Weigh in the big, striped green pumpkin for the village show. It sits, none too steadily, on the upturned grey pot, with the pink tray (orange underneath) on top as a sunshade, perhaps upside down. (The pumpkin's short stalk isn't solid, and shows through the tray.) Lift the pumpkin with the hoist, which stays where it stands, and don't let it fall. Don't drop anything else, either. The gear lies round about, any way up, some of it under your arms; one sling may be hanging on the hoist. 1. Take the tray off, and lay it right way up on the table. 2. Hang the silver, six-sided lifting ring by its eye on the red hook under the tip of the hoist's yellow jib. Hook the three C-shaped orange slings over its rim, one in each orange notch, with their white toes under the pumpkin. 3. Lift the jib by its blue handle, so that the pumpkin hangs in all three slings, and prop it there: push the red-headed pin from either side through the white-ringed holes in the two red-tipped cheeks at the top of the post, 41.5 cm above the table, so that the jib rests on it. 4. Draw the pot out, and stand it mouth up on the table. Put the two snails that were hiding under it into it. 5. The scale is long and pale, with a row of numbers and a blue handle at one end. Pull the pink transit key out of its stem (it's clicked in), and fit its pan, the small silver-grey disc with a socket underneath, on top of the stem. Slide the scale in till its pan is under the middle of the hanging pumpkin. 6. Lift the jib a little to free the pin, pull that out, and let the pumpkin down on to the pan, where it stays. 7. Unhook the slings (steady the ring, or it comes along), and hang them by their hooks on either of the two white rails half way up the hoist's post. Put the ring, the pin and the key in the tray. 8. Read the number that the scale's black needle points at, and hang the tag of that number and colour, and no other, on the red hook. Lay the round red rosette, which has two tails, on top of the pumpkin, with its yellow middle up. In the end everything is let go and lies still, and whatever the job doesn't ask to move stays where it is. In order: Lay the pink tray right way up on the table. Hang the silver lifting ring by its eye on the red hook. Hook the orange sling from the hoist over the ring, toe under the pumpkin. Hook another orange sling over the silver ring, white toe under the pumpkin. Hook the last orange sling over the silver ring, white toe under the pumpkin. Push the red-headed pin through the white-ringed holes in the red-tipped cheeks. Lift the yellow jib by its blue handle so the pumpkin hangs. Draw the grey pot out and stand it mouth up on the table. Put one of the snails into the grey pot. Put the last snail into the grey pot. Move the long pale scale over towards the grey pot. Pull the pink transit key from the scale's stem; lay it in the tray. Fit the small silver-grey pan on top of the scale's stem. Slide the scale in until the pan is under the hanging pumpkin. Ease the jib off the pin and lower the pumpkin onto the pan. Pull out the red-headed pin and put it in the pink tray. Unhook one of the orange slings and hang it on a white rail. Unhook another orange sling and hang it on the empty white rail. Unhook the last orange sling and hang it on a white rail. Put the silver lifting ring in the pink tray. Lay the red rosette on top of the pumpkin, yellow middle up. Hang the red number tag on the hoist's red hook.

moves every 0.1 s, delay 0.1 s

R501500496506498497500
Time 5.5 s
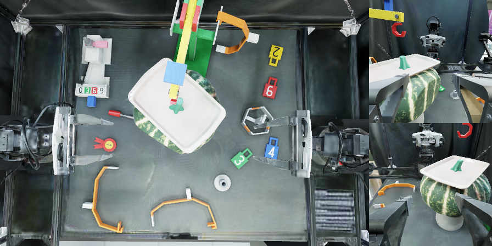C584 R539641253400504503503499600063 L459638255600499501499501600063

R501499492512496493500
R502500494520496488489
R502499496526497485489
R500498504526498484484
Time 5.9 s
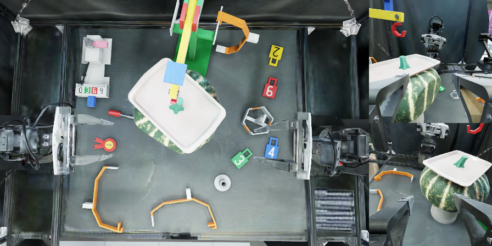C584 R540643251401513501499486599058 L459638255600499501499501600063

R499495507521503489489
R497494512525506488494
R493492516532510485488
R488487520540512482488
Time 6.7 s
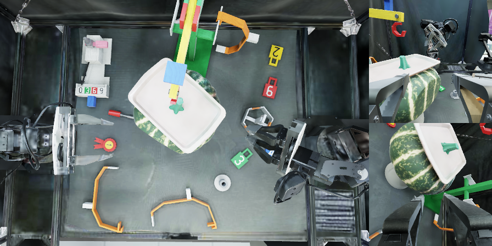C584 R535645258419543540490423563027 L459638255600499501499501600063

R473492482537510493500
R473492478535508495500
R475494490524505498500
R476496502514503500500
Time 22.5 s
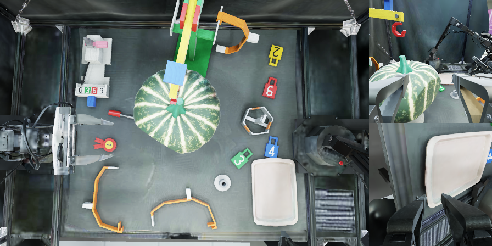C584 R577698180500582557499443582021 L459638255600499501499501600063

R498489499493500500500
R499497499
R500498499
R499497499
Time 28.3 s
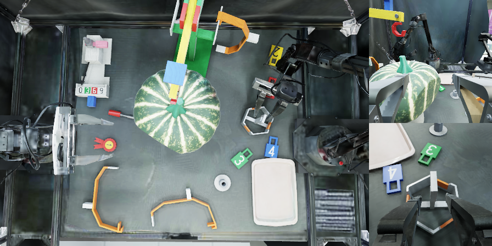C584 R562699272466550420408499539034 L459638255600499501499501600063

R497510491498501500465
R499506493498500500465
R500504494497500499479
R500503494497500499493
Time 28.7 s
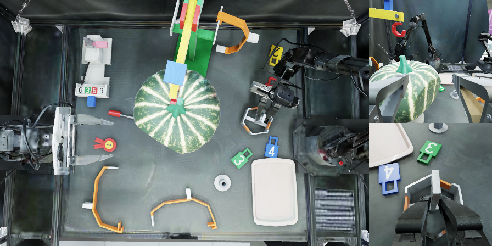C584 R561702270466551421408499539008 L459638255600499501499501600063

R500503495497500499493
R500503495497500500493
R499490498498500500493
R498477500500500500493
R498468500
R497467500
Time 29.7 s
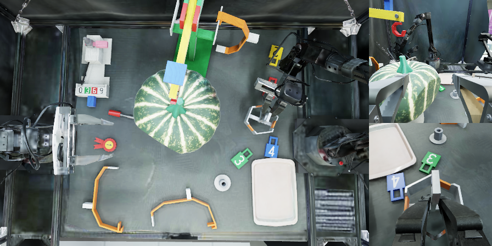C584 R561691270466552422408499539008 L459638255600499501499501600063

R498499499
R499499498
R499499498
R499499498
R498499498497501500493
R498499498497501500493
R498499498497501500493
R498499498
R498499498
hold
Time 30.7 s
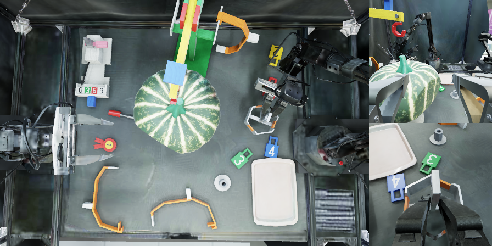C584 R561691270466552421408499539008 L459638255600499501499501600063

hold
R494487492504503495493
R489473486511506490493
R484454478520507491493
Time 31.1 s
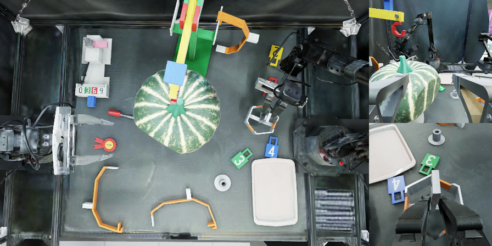C584 R561690270466553422409501541008 L459638255600499501499501600063

R482443474526507494493
R484435467526507499493
R484431463525506503493
R486428459519506506493
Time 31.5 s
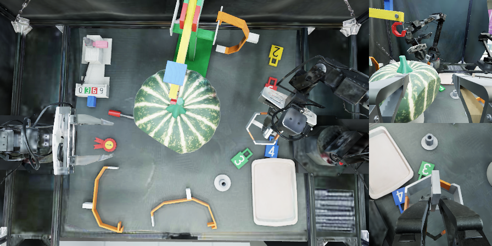C584 R556669259466577446414499552008 L459638255600499501499501600063

R488428457515507508493
R488434459508511508493
R487439461503513508493
R481449470497518506493
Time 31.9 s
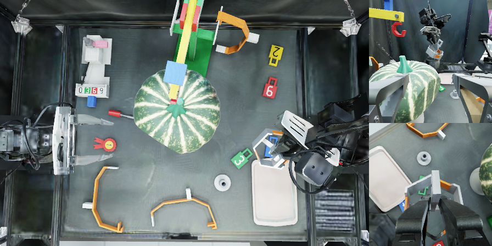C584 R553646244458583463422488561008 L459638255600499501499501600063

R474456476494522506493
R460465487492527506493
R449471494491530507493
R434478507491534509493
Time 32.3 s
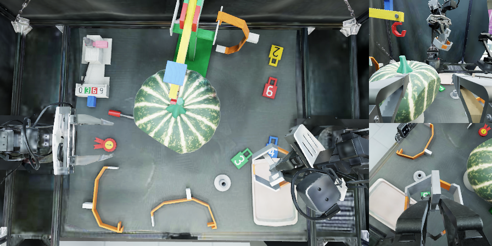C584 R545634236445579472445492583008 L459638255600499501499501600063

R425482516492535511493
R419486527494533515493
R418489535496531517493
R424491538499525517493
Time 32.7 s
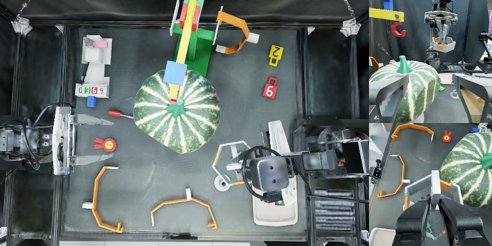C584 R522631242429570492488499599008 L459638255600499501499501600063

R431493539502520517493
R442494538503515516493
R448494535503512515493
R457494531503508513493
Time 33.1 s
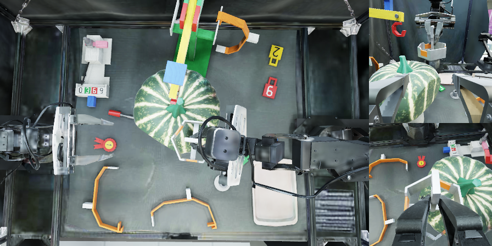C584 R500633255420559511514500599008 L459638255600499501499501600063

R462493529503506512493
R476494528503504509493
R486495528503502506493
R495494519502501504493
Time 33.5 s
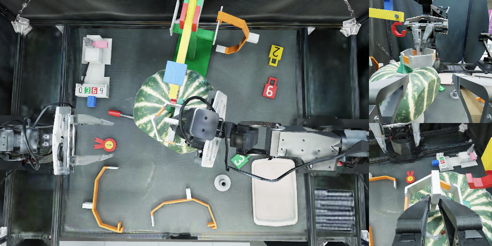C584 R491635265417552519522500598008 L459638255600499501499501600063

R499495509501500501493
R499495500
R498493499
R496492499502499503493
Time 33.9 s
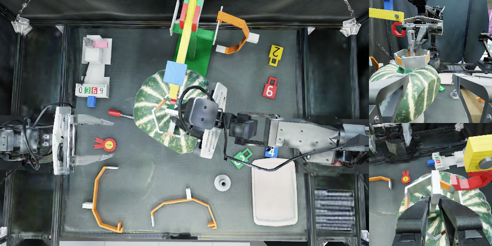C584 R491636269418553520523500597008 L459638255600499501499501600063

R496491499502499503493
R496491499502499503493
R496491500501499503493
R496491499501499504493
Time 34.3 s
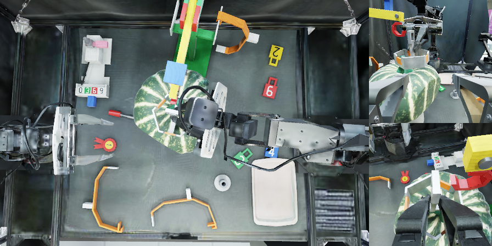C584 R491636269418553521524499597008 L459638255600499501499501600063

R496491499501499503493
R496491498502499503493
R497491499502499503493
R496491499501499503493
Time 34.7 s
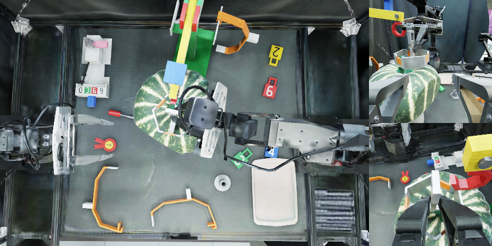C584 R491636269418553521524499597008 L459638255600499501499501600063

R496492498501499503493
R496491499501499503493
R496491498502498503493
R496491498502498503493
R495487503502498505493
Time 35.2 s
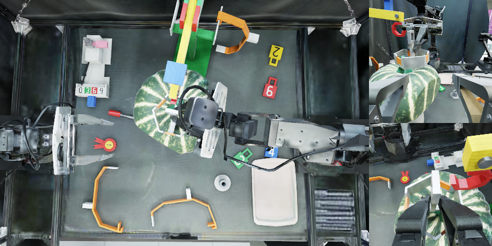C584 R491636269418553521524499597008 L459638255600499501499501600063

R495481506503498506493
R495483506502499506493
R496484505502500505493
R496484502502499505493
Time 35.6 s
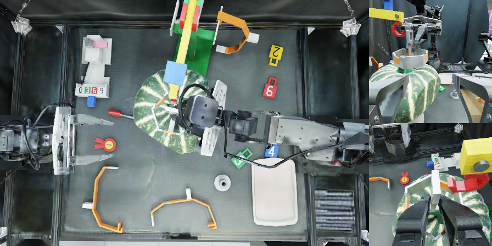C584 R491636270417552520523499597008 L459638255600499501499501600063

R496485501502499505493
R497488501501499504493
R498490501501500503493
R499493501500500502493
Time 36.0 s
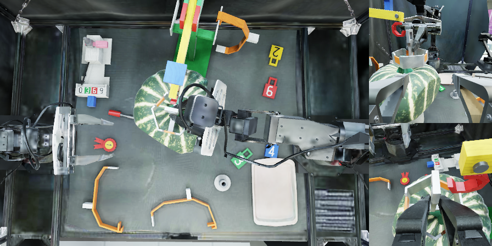C584 R491635270417552520522499597008 L459638255600499501499501600063

R499493501
R498492501
R498491501502500503493
R498491502502500503493
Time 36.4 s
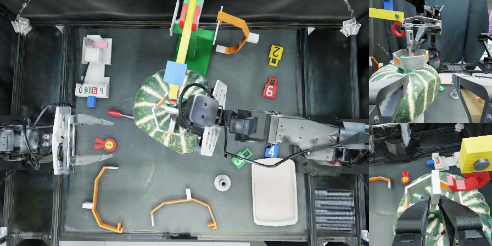C584 R491636270417553520523500597008 L459638255600499501499501600063

R498491501502499503493
R498492500501499503493
R497490500502499503493
R497490501502499503493
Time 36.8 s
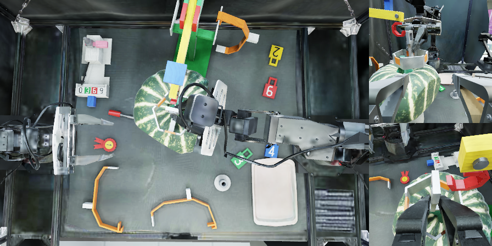C584 R491636270418553520523500597008 L459638255600499501499501600063

R497490500502499503493
R497490500502499503493
R497490500502499503493
R497490500502499503493
R497489500502499504493
R497489500502499504493
R496489499501499504493
R497489500501499504493
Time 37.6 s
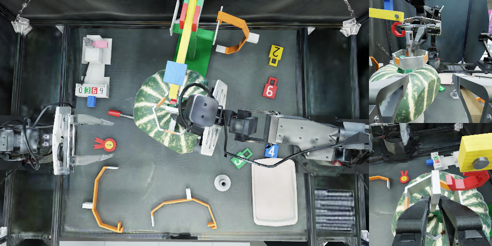C584 R492636270418553520523499597008 L459638255600499501499501600063

R497489500501499504493
R497489500502499504493
R497489501502499503493
R497489500502499503493
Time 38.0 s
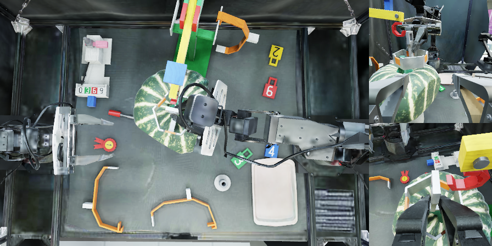C584 R492636270418553520523499597008 L459638255600499501499501600063

R495484499502499505493
R493479498503498507493
R493480497503498506493
R494481498503499506493
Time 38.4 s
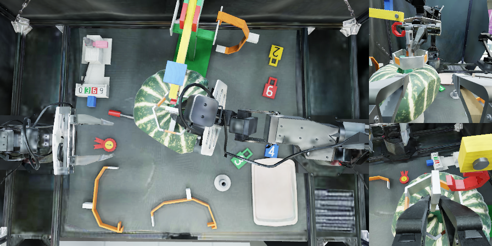C584 R491636270418553520523499597008 L459638255600499501499501600063

R495482497502499505493
R495483498502498505493
R495483498502498505493
R495483498502499505493
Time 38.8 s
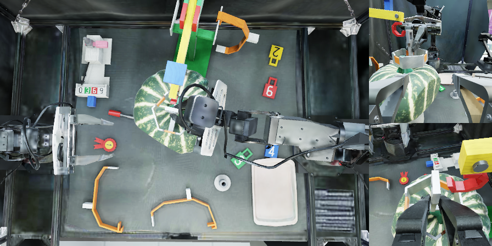C584 R491636270417552521523498597008 L459638255600499501499501600063

R495483499501499505493
R495483498501499505493
R495483498502499505493
R495484498502499505493
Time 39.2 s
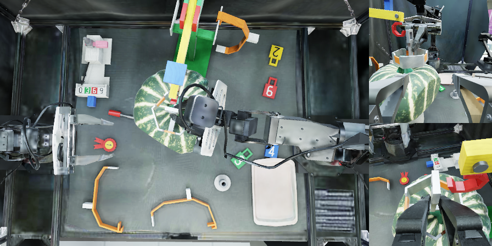C584 R491635270417552521523498597008 L459638255600499501499501600063

R495484498502498505493
R496485498501498505493
R496485498502499505493
R496484499502499505493
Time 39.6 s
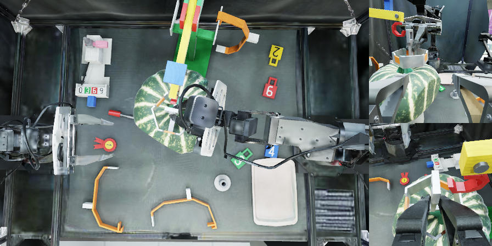C584 R491635270417552520523498597008 L459638255600499501499501600063

R496484499502499505493
R496485498501498504493
R496485498502498504493
R496485498501499504493
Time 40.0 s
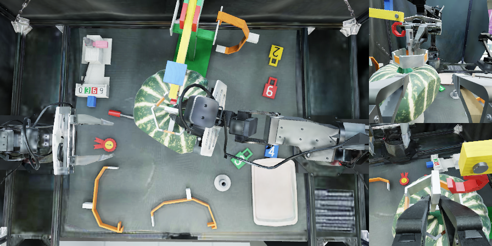C584 R491635270417552520523498597008 L459638255600499501499501600063

R496485499502499505493
R495484498502499505493
R496484499502499505493
R496485498501499505493
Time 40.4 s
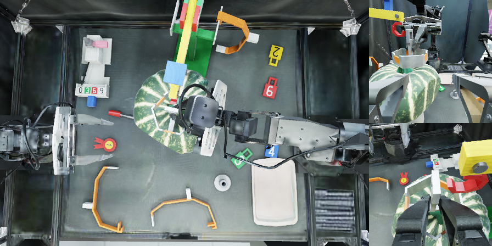C584 R491635270417552521523498597008 L459638255600499501499501600063

R496485498501499505493
R495481497501499505493
R495479497501499506493
R495481497501499506493
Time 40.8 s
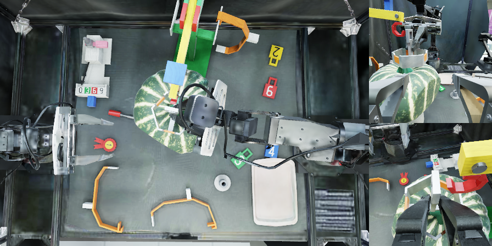C584 R491635270417552521523498597008 L459638255600499501499501600063

R495483499501499505493
R495484498502498505493
R495484499502498505493
R495484498502499505493
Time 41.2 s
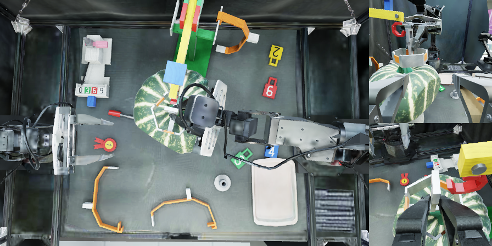C584 R491635270417552521523499597008 L459638255600499501499501600063

R495484499502499505493
R495484498502499505493
R495484498501499505493
R495485498501498505493
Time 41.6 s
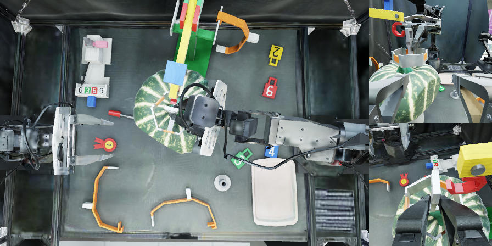C584 R491635270417551521524498597008 L459638255600499501499501600063

R495485498501498505493
R495485498502498504493
R496485499502499504493
R496485499502499504493
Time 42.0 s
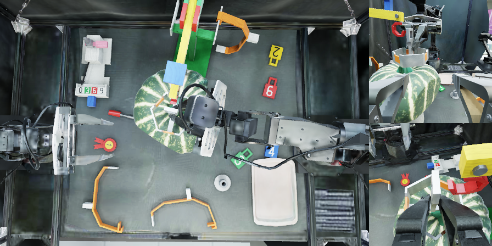C584 R491635270417551520523499597008 L459638255600499501499501600063

R495485499502499505493
R495484500502499505493
R495484498501499505493
R495484498501499505493
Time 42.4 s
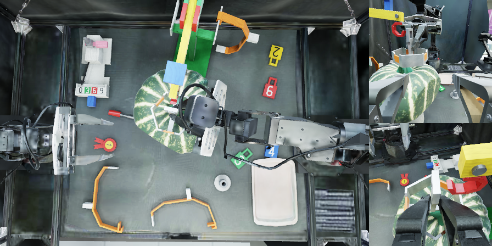C584 R491634270417551521523498597008 L459638255600499501499501600063

R495485499501499505493
R497482504502499505493
R499479508503499506493
R500479511502500506493
R500479513502500506493
R500480513502500505493
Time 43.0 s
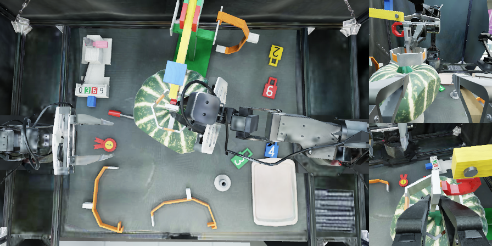C584 R491634272416551521523498597008 L459638255600499501499501600063

R500482513502500505493
R500483514502500505493
R500482514501500506493
R501483516501500506493
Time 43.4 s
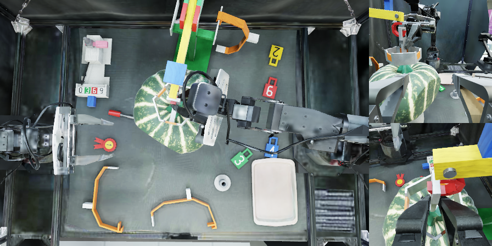C584 R492634276417551521523498597008 L459638255600499501499501600063

R501482515502500505493
R500487510502500505493
R499491505501500504493
R498494501501500504493
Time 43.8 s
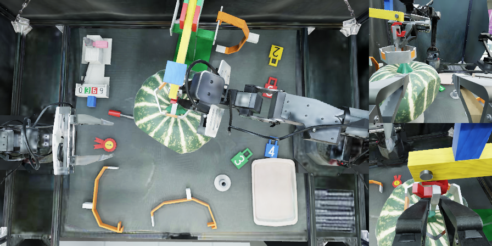C584 R493633279416550521523498597008 L459638255600499501499501600063

R497496501502500504493
R497498501502500504493
R496499500502499503493
R495495496501499503493
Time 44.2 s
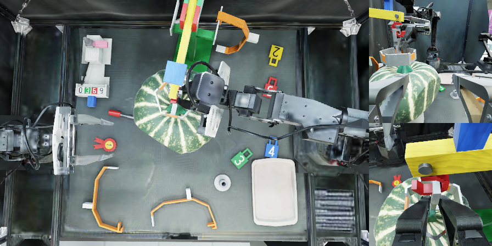C584 R493635279416550521523498597008 L459638255600499501499501600063

R495493493501499503493
R495492494502499503493
R494490493502499503493
R494489493502499503493
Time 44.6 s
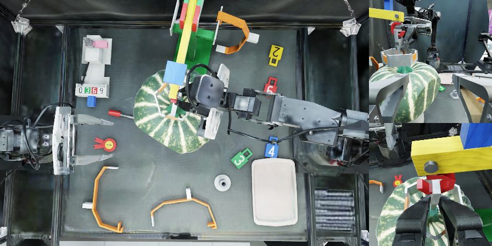C584 R492635278416550521523499597008 L459638255600499501499501600063

R494489494502499503493
R494489496502499504493
R494488498502499504493
R496491500502499503493
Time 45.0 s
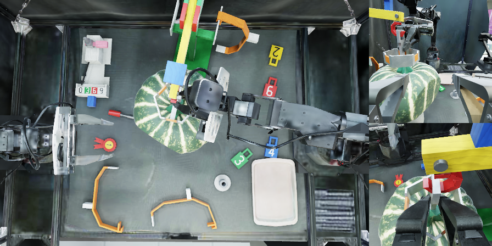C584 R492636277416550521523498597008 L459638255600499501499501600063

R497494500
R496494500
R496494500
R496493500
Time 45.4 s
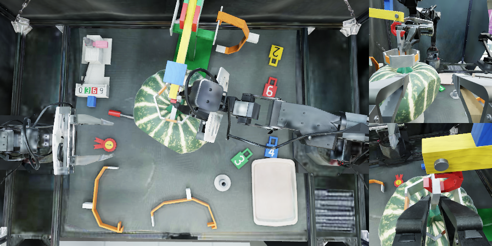C584 R492636277416550521523498597008 L459638255600499501499501600063

R496493500
R496493500
R497493500
R496493500
R496493500
R496492500
R496494500
R496492500
R496493500
R496492500
R497493500
R496493500501499502528
R496493500501500502528
R497493501501500502521
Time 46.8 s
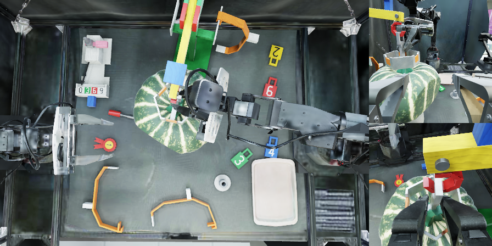C584 R492636277416550521523499597022 L459638255600499501499501600063

R496493501502499503500
R496491500502499503500
R496491501502499503500
R496491501502500503500
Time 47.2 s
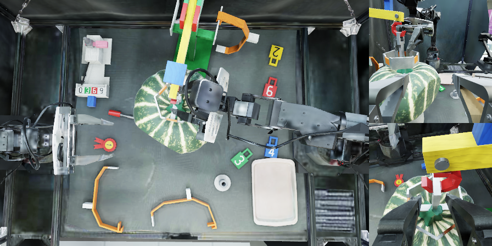C584 R492636277416550521523499597034 L459638255600499501499501600063

R507485498501500502500
R517479494501499501500
R527471496501500501500
R531468498
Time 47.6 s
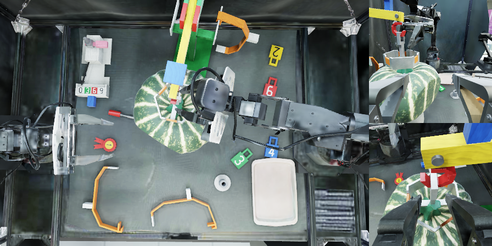C584 R496633276417551521524499597034 L459638255600499501499501600063

R542477512500503499500
R551487525498505496500
R557504543498506490506
R558519550499505486506
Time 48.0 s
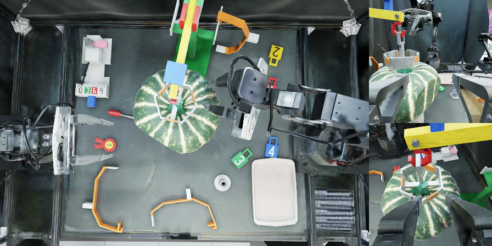C584 R512628280420556522526499597035 L459638255600499501499501600063

R553529555499503481508
R548535556498500478505
R547538556496497479505
R548536557494495481500
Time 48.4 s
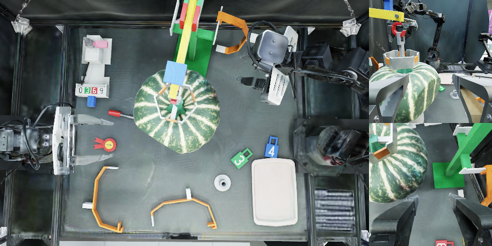C584 R533639298437575522526493596044 L459638255600499501499501600063

R549536557493495488500
R550537555492496493500
R544537554495500499500
R538538552497504502500
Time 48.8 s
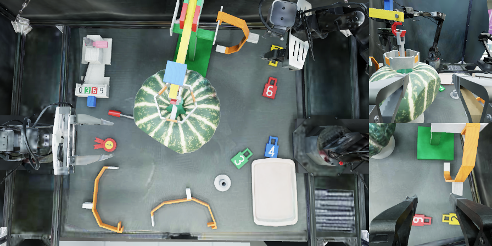C584 R551653317449585511518498598046 L459638255600499501499501600063

R517536536499504503500
R500533522500503503500
R492521510
R494510506
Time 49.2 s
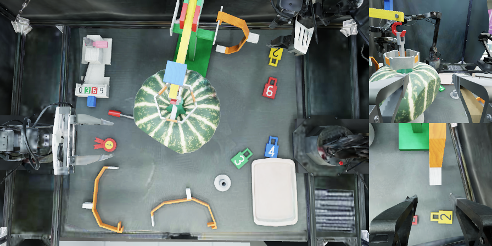C584 R558664328447584511521501598046 L459638255600499501499501600063

R496503503
R497502503
R497501502
R497501502
R497501502
R497501503
R497501503
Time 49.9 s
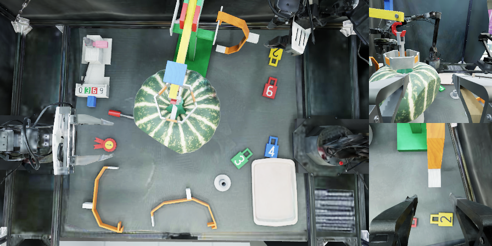C584 R557666328447584511522501598046 L459638255600499501499501600063

R498501502
R498500502
R498500502
R498500502
R498500502
R498500502
R498500502
hold
R498500501
R499499502
R499499502
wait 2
R493508504
R487517506501500499500
R485523505
